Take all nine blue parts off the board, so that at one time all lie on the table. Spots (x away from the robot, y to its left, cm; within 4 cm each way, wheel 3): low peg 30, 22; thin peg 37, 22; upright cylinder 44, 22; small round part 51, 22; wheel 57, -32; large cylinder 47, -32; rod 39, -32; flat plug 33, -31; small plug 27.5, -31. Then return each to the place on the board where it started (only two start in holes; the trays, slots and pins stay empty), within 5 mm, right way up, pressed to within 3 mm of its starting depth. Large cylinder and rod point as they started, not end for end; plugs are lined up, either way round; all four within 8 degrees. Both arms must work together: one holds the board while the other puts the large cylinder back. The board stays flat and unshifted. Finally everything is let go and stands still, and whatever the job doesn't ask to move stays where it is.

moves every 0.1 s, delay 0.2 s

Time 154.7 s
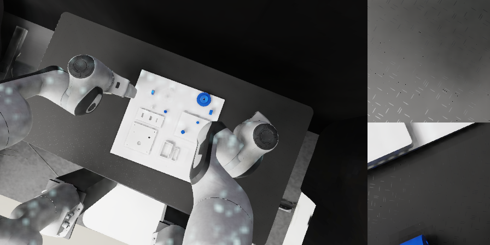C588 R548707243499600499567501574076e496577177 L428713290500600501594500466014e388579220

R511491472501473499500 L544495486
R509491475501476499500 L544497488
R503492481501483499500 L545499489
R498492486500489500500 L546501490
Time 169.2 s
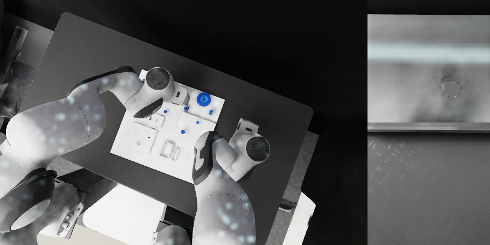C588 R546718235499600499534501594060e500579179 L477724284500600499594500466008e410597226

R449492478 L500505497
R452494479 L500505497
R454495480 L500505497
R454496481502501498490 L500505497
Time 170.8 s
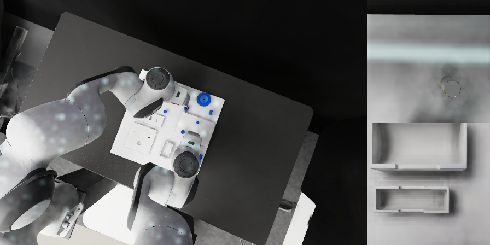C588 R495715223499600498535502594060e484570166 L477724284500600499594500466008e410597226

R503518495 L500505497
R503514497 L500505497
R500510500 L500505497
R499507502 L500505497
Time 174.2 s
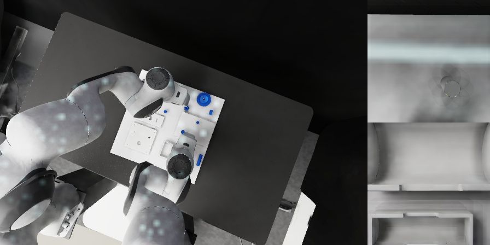C588 R492723222500600500535500594076e482574174 L477724284500600500594500466008e410597226

L500505497
R500499497 L500505497
R500499494 L500505497
R499496492 L500505497
R499493490 L500505497
R499488490 L500502499500500500506
R499484491 L501499500
R499478492 L501498500500500500514
R496474492
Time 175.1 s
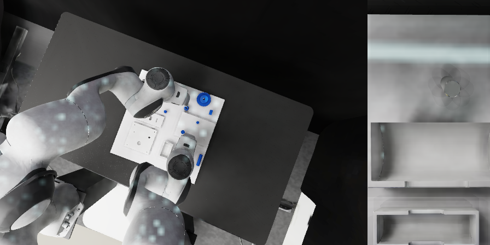C588 R493723221500600499535501593076e482574173 L477724284500600500594500466008e410597226

R496465491 L500498501500500500519
R497457491 L495500503500499501508
R505455488 L492494503500499501506
R513455485 L490486502
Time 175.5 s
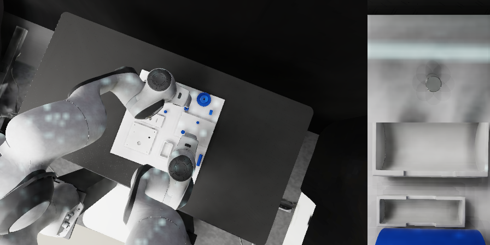C588 R494718221501600500534500594076e482571168 L479723283501600500594499465026e410597225

R522462482500502502500 L486473501
R528468481500502502500 L481463500
R532476481 L470461499
R535481482 L459464498
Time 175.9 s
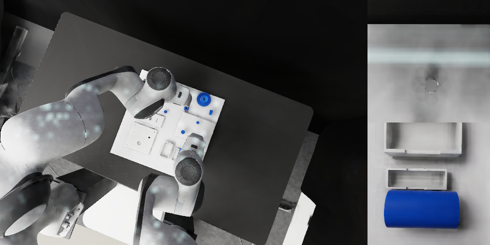C588 R501707221501600500533500594076e487566155 L479719283502600500594499465028e409594224

R537484482 L449472497
R538486483 L443480496
R539486484 L441486495
R540485485 L443490494
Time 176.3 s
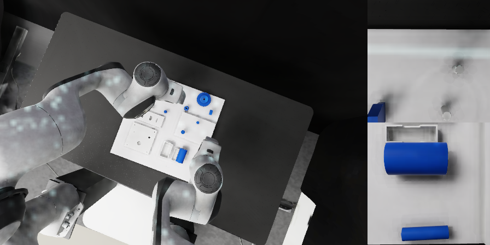C588 R513702217501600500536500593076e492564148 L471708284501600501594499466028e403586219

R540485487 L445491494
R541484488 L446491495
R541484489 L446491495
R541485489 L446490495
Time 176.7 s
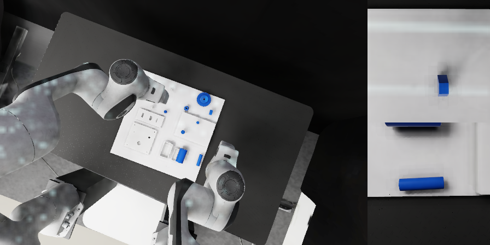C588 R524700214500600500536500593076e495564145 L458705283500600500594500466028e397580216

R539485490 L446490495
R537486490 L446490495
R529488491 L446490496
R521491493 L446490496
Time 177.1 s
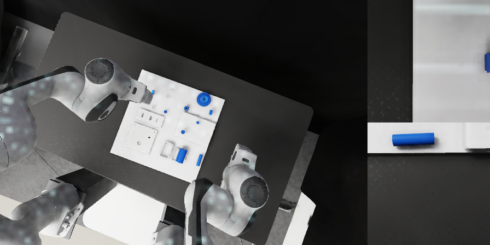C588 R539697212501600501536499593076e497564142 L442702283500600499594500466028e389575212

R511494495 L446490496
R503496496 L446490496
R499497497 L448490496
R498498497 L452491496
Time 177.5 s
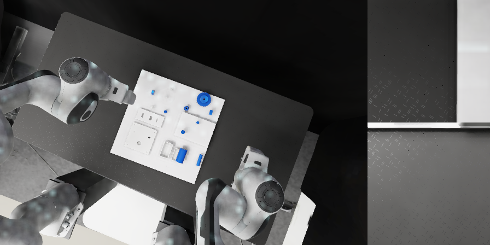C588 R546695210501600501535499594076e498564142 L427699282500600499594500466028e383571207

R498498497 L461492497
R498498497 L467494497
R499497498 L472495498
R499497498 L476496498
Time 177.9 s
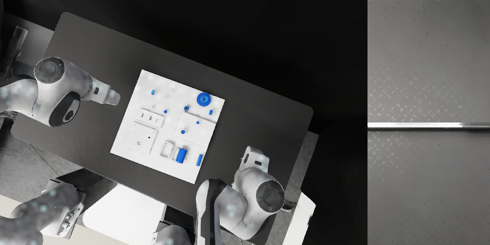C588 R546695210501600500535499594076e498564142 L415697281500600499594500466028e379568203

R499497499 L478497499
R499497499 L481497499
R499498500 L484498499
L485498499
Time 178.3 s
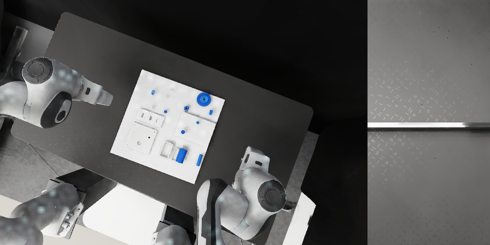C588 R546695210500600499535501594076e498564141 L409695281500600499594500466028e377567200

L484498499
R498501500 L484498499
R498501500 L484498500
R498501500 L487498500
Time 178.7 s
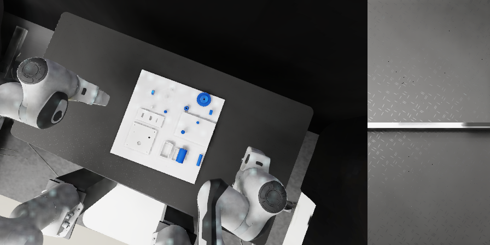C588 R546694210500600500535500594076e498564140 L407695281500600499594500466028e376567199

R498501499 L490499500
R498501499 L492499499
R499501499 L493500499
L493500499
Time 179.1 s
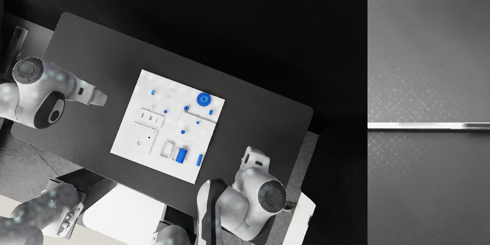C588 R546694210500600500535500594076e498564140 L405695281500600499594500466028e376566199

L493499500
L493499500
L495499500
L498500500
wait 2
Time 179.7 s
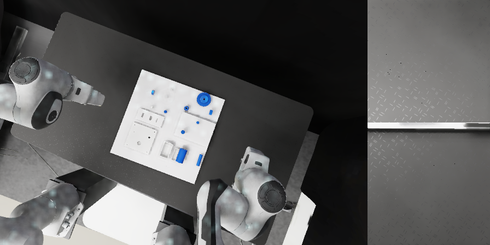C588 R546694209500600499535501594076e498564140 L403694281500600500594499466028e375566198

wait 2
R493503502
R486507504
R476512507
R468517509
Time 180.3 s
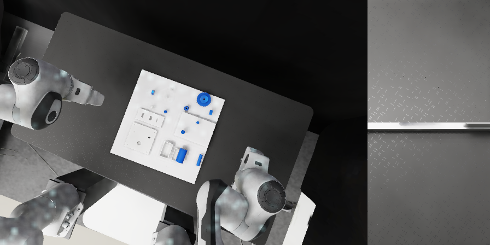C588 R545694209499600499535501594076e498564140 L403694281500600500594499466028e375566198

R464520511500499500500
R463522511
R466524511
R471524511499500499500
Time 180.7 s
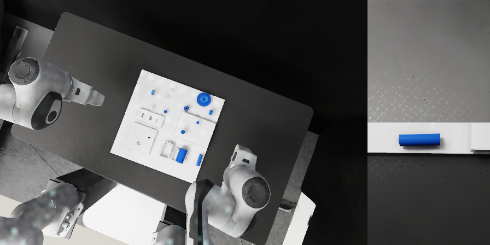C588 R535697211499600500534501594076e497564142 L403694281500600500594499466028e375566198

R479523509
R484522508
R488520507
R491519506
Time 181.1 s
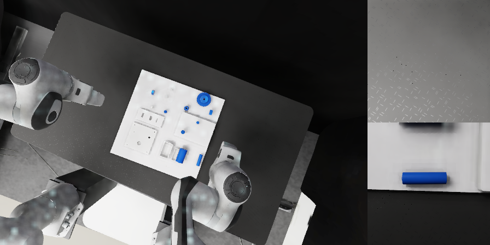C588 R525701214498600500532500595076e495564145 L403694281500600500594499466028e375566198

R493517505
R494516505
R496515504
R496515504
